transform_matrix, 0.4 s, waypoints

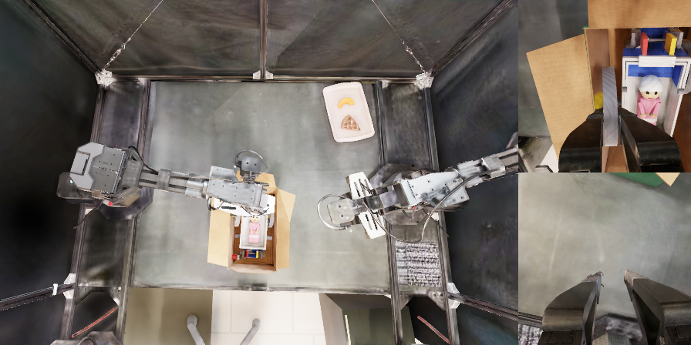R -77 -216 227, -9 30 -95, 96 28 -1, 19. L -75 63 182, 0 20 -98, -5 -98 -20, 9. Camera -144 -1 987, 21 1 -98, 2 -100 -1
right matrix: -0.261 0.961 -0.091 -0.077 0.914 0.276 0.297 -0.216 0.311 -0.005 -0.951 0.227; gripper: 0.019
left matrix: 0.999 -0.048 -0.003 -0.075 -0.047 -0.978 0.204 0.063 -0.013 -0.203 -0.979 0.182; gripper: 0.009

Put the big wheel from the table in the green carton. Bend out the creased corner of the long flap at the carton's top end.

right matrix: -0.260 0.962 -0.085 -0.077 0.916 0.273 0.293 -0.211 0.306 -0.002 -0.952 0.226
left matrix: 0.999 -0.050 0.003 -0.070 -0.050 -0.984 0.171 0.072 -0.005 -0.171 -0.985 0.129; gripper: 0.000
